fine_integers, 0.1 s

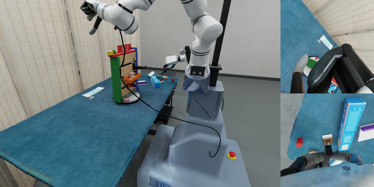R 260 -405 156, 34 -32 -88, 86 48 16, 11, tips -1 98 115, -14 109 147, -15 87 76, -34 79 72, -51 80 66. L 500 292 507, 64 -28 -72, 47 -60 65, 86, tips 6 72 142, 17 149 151, 21 87 84, 37 78 73, 54 80 67. Camera 1 906 486, 34 -85 -40, -93 -37 -1
25983,-40470,15615,13899,22711,-1380,1086,-116,9802,11481,-1449,10938,14664,-1541,8678,7637,-3421,7867,7248,-5137,8018,6620,50007,29188,50749,23060,9600,6990,8622,562,7182,14179,1738,14853,15086,2124,8669,8372,3705,7764,7260,5435,8027,6733

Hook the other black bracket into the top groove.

26357,-38230,20215,12659,24103,-366,0,-116,9801,11486,-1448,10921,14656,-1540,8679,7636,-3421,7867,7247,-5137,8019,6619,50006,29189,50768,23059,9600,6988,8859,553,7270,14133,1754,14771,15097,2123,8669,8372,3700,7768,7250,5433,8028,6729
